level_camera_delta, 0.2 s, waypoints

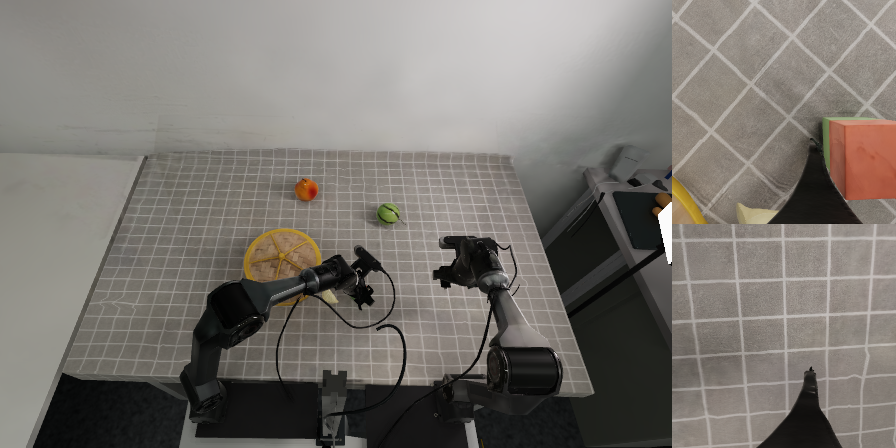R 340 886 419, 11 99 12, 99 -11 -3, 53. L 85 962 435, 26 93 24, 68 0 -74, 52. Camera 1023, 2 83 56, 100 -3 0

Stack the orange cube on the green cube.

R500500500500500500501 L475445485500499499499
